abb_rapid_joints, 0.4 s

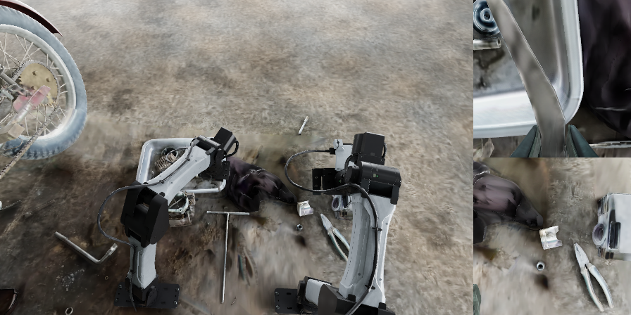R joints -12 77 97 -85 -7 -12, 270 -289 314, 45 3 -89, 3 -100 -2, 98. L joints -29 116 100 -65 -6 -25, 382 57 122, 20 1 -98, -6 -100 -2, 19. Camera -89 -40 972, 55 3 -84, 4 -100 -1
T_ROB_R: MoveAbsJ [-12.0,76.5,97.2,-84.8,-6.8,-12.0], vmax, fine, tool0;
T_ROB_R: g_MoveTo 98.2;
T_ROB_L: MoveAbsJ [-29.3,115.9,100.4,-64.6,-5.7,-25.4], vmax, fine, tool0;
T_ROB_L: g_MoveTo 18.7;

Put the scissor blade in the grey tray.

T_ROB_L: MoveAbsJ [-19.9,126.0,108.0,-58.4,0.3,-0.2], vmax, fine, tool0;
T_ROB_L: g_MoveTo 0.0;
